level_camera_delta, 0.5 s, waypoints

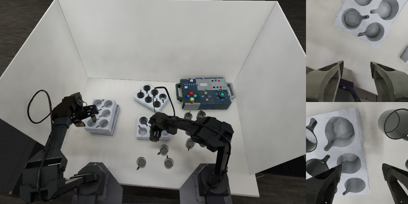R -5 928 360, -3 100 1, -20 1 -98, 67. L -348 788 365, 1 100 1, 92 -1 40, 46. Camera 1030, -2 85 53, 100 2 0

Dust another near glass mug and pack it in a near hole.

R552510423500490498501 L500500500500500500500
